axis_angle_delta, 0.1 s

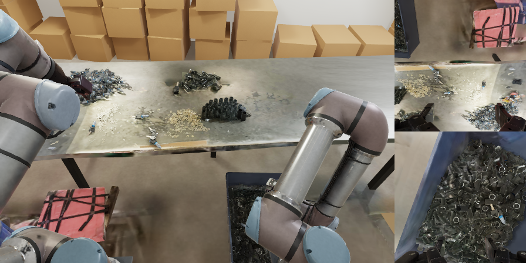R 387 -410 -276, 17 -1 -98, -33 94 -7, 62. L 374 355 423, 49 -3 -87, 2 100 -2, 88. Camera -212 31 873, 69 -4 -72, -5 -100 0

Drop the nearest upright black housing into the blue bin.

right position: 0.1 0.0 1.8; rotation: -0.57 -0.82 0.00 0.1
